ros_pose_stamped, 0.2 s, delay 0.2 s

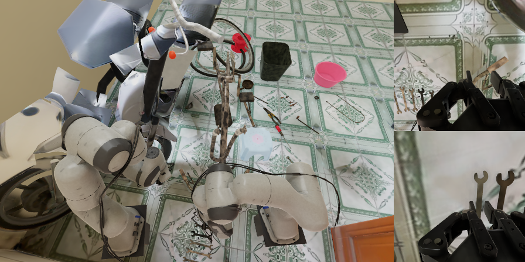R 18 -23 19, -2 -1 -100, -96 26 2, 22. L 235 210 278, -1 0 -100, 96 -27 -1, 39. Camera -167 18 1434, 53 -2 -85, -7 -100 -2
right_pose: {position: {x: 0.0183, y: -0.0232, z: 0.0193}, orientation: {x: 0.607, y: -0.794, z: -0.005, w: 0.011}}
right_gripper: {position: 0.0224}
left_pose: {position: {x: 0.2348, y: 0.2095, z: 0.2782}, orientation: {x: -0.796, y: -0.605, z: 0.003, w: 0.001}}
left_gripper: {position: 0.0387}

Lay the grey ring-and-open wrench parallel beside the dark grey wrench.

right_pose: {position: {x: 0.0239, y: -0.0214, z: 0.0130}, orientation: {x: 0.600, y: -0.800, z: 0.002, w: 0.001}}
right_gripper: {position: 0.0374}
left_pose: {position: {x: 0.2347, y: 0.2094, z: 0.2781}, orientation: {x: -0.796, y: -0.605, z: 0.003, w: 0.002}}
left_gripper: {position: 0.0383}
